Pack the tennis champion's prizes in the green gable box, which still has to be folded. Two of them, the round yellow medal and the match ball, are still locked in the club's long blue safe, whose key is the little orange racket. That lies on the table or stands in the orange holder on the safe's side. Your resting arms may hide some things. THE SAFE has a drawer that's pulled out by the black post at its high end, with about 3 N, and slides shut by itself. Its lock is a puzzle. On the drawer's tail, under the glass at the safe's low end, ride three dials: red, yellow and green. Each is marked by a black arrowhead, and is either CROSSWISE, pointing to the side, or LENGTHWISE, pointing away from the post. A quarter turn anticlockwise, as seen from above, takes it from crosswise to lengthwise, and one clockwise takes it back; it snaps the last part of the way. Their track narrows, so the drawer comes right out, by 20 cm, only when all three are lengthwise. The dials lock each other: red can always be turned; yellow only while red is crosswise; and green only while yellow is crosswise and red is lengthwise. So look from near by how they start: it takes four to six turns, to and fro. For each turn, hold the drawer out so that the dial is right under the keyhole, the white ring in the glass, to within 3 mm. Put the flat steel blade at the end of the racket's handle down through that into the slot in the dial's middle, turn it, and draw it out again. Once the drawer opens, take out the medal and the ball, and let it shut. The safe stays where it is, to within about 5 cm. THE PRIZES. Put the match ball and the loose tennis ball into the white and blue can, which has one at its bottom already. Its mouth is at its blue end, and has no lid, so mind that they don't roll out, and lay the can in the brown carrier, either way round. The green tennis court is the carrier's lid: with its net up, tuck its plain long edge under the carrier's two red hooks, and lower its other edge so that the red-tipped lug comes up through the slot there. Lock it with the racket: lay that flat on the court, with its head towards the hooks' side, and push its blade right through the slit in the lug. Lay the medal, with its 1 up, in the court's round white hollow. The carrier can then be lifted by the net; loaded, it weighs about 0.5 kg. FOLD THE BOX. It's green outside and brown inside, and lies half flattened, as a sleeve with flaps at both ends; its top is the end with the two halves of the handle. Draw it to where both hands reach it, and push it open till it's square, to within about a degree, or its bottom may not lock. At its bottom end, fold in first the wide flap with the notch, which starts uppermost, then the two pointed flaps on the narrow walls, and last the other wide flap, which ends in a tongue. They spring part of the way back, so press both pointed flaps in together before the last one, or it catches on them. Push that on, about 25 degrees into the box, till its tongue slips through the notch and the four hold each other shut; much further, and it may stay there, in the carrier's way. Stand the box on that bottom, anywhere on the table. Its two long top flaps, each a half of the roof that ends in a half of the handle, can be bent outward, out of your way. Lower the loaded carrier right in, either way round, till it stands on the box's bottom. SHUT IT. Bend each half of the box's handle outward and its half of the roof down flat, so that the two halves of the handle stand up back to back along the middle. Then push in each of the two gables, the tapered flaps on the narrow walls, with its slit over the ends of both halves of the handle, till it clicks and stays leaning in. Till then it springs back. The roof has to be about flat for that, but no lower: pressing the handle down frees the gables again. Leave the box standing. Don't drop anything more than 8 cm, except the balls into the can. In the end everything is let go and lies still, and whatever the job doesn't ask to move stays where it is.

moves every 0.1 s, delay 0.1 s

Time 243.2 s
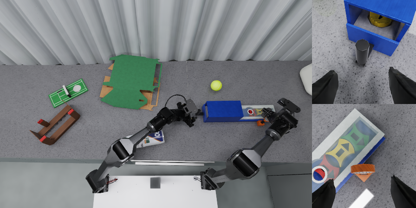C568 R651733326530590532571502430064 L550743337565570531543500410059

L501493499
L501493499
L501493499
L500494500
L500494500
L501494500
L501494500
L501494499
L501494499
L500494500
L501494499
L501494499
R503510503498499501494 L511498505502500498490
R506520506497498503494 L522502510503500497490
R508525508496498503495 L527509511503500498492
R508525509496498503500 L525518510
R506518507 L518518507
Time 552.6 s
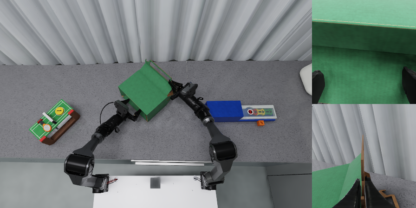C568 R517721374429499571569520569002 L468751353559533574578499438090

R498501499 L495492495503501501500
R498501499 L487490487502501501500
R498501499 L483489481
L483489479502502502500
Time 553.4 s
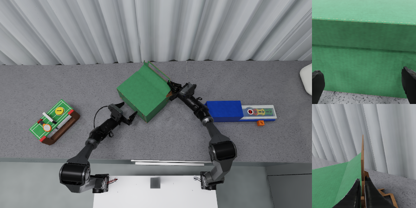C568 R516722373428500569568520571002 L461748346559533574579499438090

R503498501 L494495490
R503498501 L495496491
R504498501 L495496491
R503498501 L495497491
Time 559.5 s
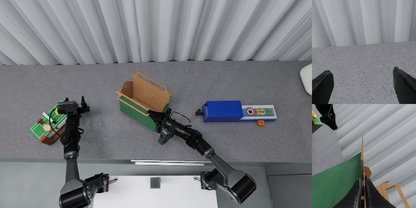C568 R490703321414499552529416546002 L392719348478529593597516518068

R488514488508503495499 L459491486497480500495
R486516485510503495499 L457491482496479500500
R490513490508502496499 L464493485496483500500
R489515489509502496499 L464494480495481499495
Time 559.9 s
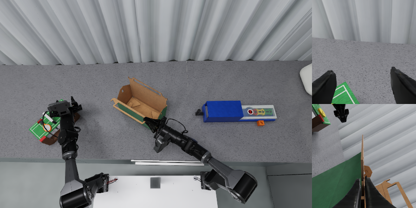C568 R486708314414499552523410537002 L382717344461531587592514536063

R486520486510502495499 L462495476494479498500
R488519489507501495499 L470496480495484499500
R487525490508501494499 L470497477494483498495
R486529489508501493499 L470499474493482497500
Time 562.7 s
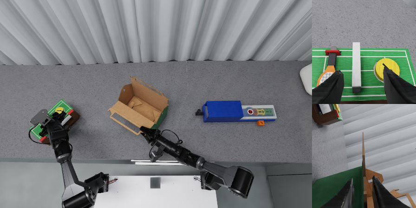C568 R481719306416501554515404524020 L367722321441560554564495577046

R497499501 L492497495496498505500
R498497500 L492498496495499505500
R498496499 L492498496495499505500
R499495499 L492497495495499505500
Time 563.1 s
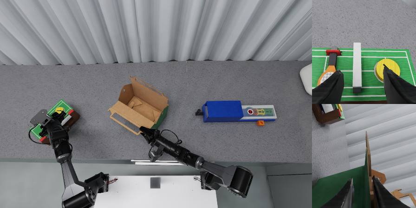C568 R481720306416502554514404525020 L367722321441560553564495577046

R499495500 L492498496495499505500
R499495500 L490500498495499505500
R499495500 L488501501496499505500
R499495500 L487503502496499505500
R499495499 L487504504496499505500
R499496499 L486504505496499505500
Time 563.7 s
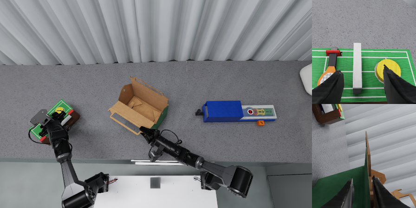C568 R481720306416502554514404525020 L366722322441560553564495577046

R499496499 L486505505496499505500
R499496500 L487504504496500505500
R499496500 L488501502496500505500
R499496499 L490500500495500505500
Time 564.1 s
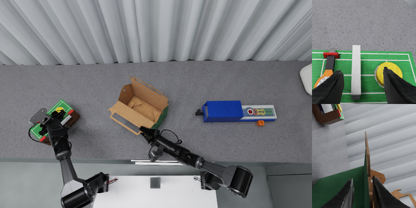C568 R481720306416501554514404525020 L365724323440560553563495577046

R499496499 L491500499495500505500
R499496499 L492499500496500505500
R499496500 L492499499496500505500
R499496500 L492499499496499505500
R499496500 L492499500496499505500
R498496499 L492499499496500505500
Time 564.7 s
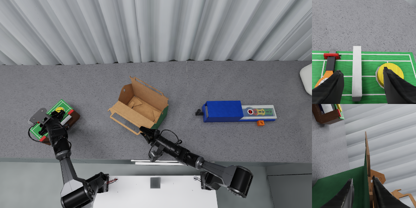C568 R481720306416501554514404525020 L364724323440560553563495577046

R498497499 L492499499496500505500
R499496499 L492499499495500505500
R499496500 L493499500496500505500
R499497500 L493499500496500505500
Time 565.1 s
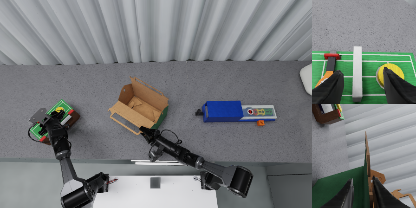C568 R481720306416501554514404524020 L364724323440560553563495577046

R499496500 L493499499496500505500
R499496500 L485506505496500505500
R499496500 L477514512496500505500
R499497500 L479512511496500505500
R499497499 L480512510496500505495
R499496499 L480510509496500505495
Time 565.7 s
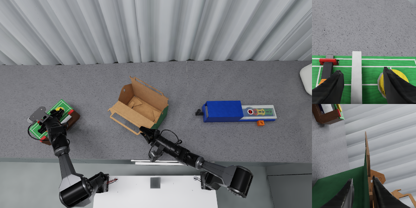C568 R481720306416501554514404524020 L360728327440560553563495577044

R499496500 L483507506496500505500
R499496500 L484506506496500505500
R499496500 L485504506497500505500
R499496499 L486502505497500505500
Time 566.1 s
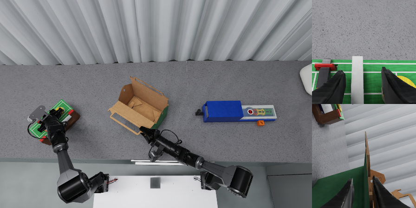C568 R481720306416501554514404524020 L357732329440561552563496578041

R499496499 L489499503497500505500
R499496499 L492496501497500505500
R499496500 L493495499497500505460
R499497500 L493495499497500505460
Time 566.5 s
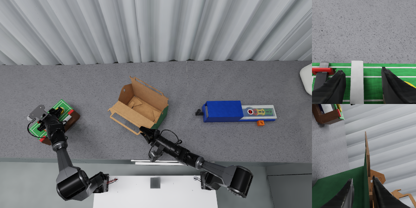C568 R481720306416501554514404524020 L356733330440561552563496578033

R499497500 L493496499497501505475
R499496500 L496496501497501505489
R499496500 L496496500497501504489
R499496500 L496497500498501504489
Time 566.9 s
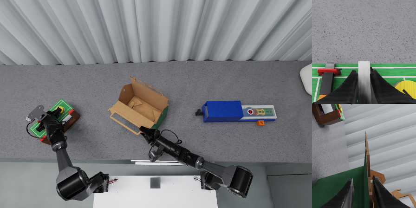C568 R481720306416501554514404524020 L355733330439561551562497578012

R499497499 L496490501498501505490
R499497499 L496483502499501506490
R499496499 L496481501499501506490
R499496500 L496479501499501505490
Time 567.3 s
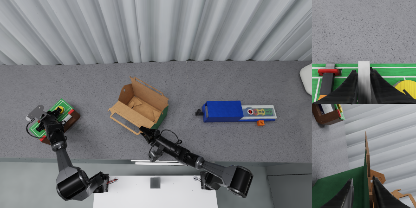C568 R481720306416501554514404524020 L355733330439561551563497578012

R499497500 L496480501500501505490
R499497500 L496480502501501506490
R499496499 L495480502501501506490
R499496499 L495480502502500506490
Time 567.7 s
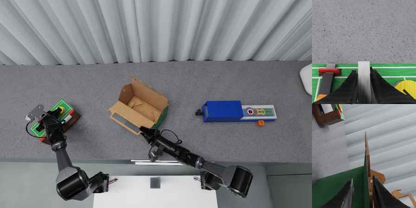C568 R481720306416501554514404524020 L355732329440563550563498578012

R499497500 L495480502502500506490
R499497500 L495480502502500506490
R499496500 L495480502502500506490
R499496499 L495480502502500506490
R499496499 L495480502502500506490
R498497499 L495480502502500506490
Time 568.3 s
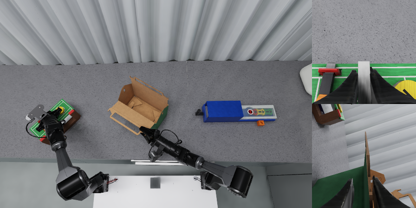C568 R481720306416501554514404524020 L355732329440563550563498578012

R499497500 L495482502501501506490
R499496500 L497485503501502506490
R499496500 L498489502500502504490
R499497500 L499492501500501503490
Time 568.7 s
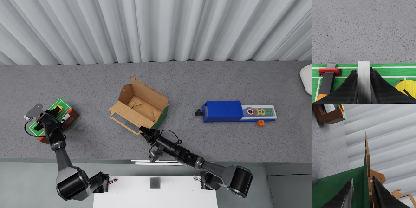C568 R481720306416501554514404524020 L354730330438561550562499578012

R499496500 L499492501500501503490
R499496500 L500493501500501503490
R499497499 L500494501500501503490
R498497499 L499493501501501503490
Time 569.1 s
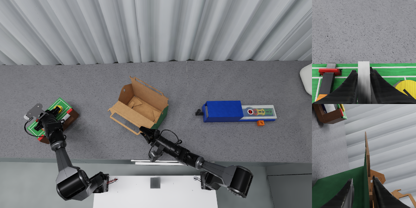C568 R481720306416501554514404524020 L354729330438560550562499578012

R498496499 L499494501500501503490
R499496500 L499494501500502503490
R499496500 L499494501500502503490
R499497500 L499494501500502503490
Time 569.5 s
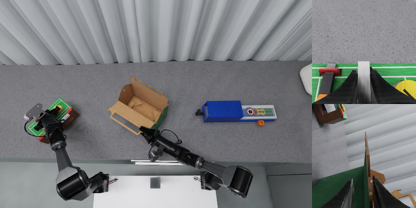C568 R481720306416501554514404524020 L354729330438560550562499578012

R499496500 L499494501
R499496500 L499494501
R499496500 L499494501
R499496500 L500474502501502503490
R499497500 L501453502502503504490
R499496499 L511443506501509504490
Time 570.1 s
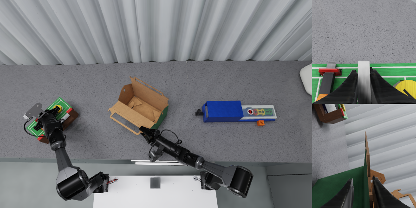C568 R481720306416501554514404524020 L354727330438560550562499578012

R499496499 L521442510500514503490
R498496499 L519460507500512502490
R499496500 L512477504500507502490
R499496500 L505489502501503502490
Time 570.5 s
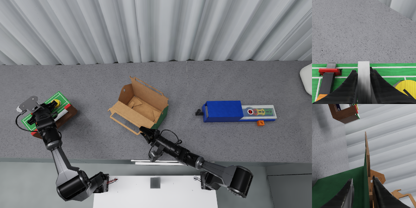C568 R481720306416501554514404524020 L358713333443560556570500571012

R499497500 L502492501501502503490
R499496499 L501491502502502503490
R499496500 L501490503503502503490
R499497500 L500490503503502503490
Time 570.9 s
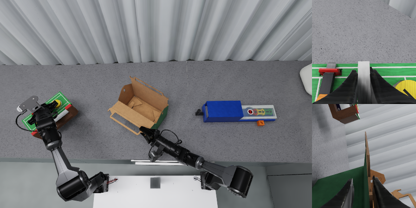C568 R481720306416501554514404524020 L359713332444562555570500571012

R499496500 L501490503503502503490
R499496499 L501490503503502503490
R499497499 L500490503503502503490
R499496499 L500490503503502503490
R499497500 L501490503503502503490
R499497500 L501490503503502503490
R499496500 L501490503503502503490
R499496499 L500490503503502503490
R499497500 L501490503503502503490
R499497500 L501491503503502503490
R499496500 L500491503503502503490
R499496499 L500491503503502503490
R499497499 L500490503503502503490
R499497499 L501491503503502503490
R499497500 L501491503503502503490
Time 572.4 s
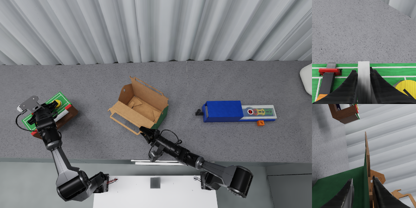C568 R481720306416501554514404524020 L359713332444562555571501571012

R499497500 L500491503503502503490
R499496500 L500491503503502503490
R499496499 L500491503503502503490
R499497499 L500491503503501502490
R499496499 L500491503503501502490
R499496500 L500492502503501502490
R499497500 L500492502503501502490
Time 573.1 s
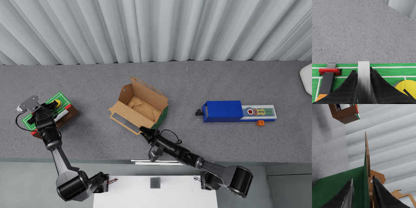C568 R481720306416501554514404524020 L359712333444561556571501570012

R499497500 L500492502503501502490
R499497500 L500493502502501502490
R499496500 L500494502
R499496499 L500495501
R499497499 L500495501
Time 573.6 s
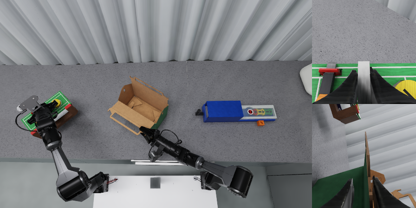C568 R481720306416501554514404524020 L359712333444560556571501570012

R499497499 L508486506503505502490
R499497500 L515477511504509502490
R499496500 L520469515504512502490
R499496500 L523465516505514502490
R499496500 L535461518505517500490
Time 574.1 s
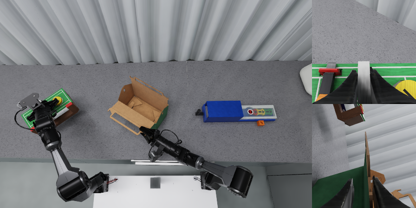C568 R481720306416501554514404524020 L362706336448558563577500564012

R499497499 L545458521504521499490
R499496499 L555457522504523499490
R499496499 L560459522505523499490
R499497500 L555468518505520500490
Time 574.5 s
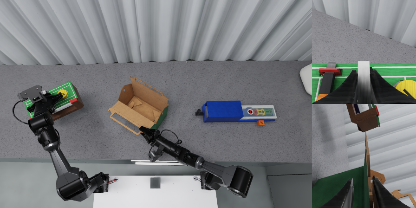C568 R481720306416501554514404524020 L375692342462554575589499546012

R499497500 L549475516505516499490
R499497500 L544478514505514499490
R499496500 L531485511504509499490
R499496500 L531484511505509499490
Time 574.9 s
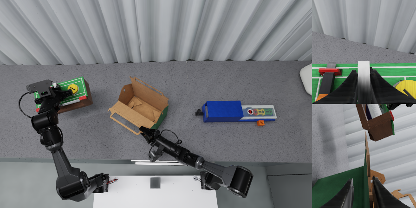C568 R481720306416501554514404524020 L390683346475551583595499530012

R499497500 L535482511505510499490
R499497499 L540477512506512499490
R499497499 L530482510505509498490
R499497500 L531483509505509498490
